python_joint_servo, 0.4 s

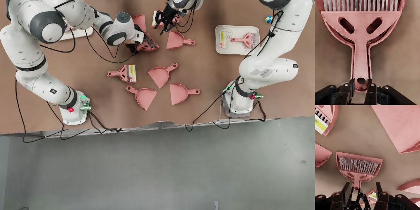R joints -7 37 50 -116 16 144 71, 406 -42 117, -31 51 -80, -76 -64 -11, 50. L joints -35 22 -14 -136 13 157 -2, 320 142 16, 0 0 -100, -85 -53 0, 24. Camera -315 8 1161, 22 -1 -98, -7 -100 -1
right.servo_j([-0.120, 0.645, 0.864, -2.023, 0.279, 2.518, 1.238])
right.gripper.move(0.050)
left.servo_j([-0.609, 0.381, -0.247, -2.375, 0.235, 2.738, -0.040])
left.gripper.move(0.024)

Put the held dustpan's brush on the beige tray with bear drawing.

right.servo_j([0.202, 0.717, 0.672, -1.878, 0.394, 2.566, 1.377])
left.gripper.move(0.000)
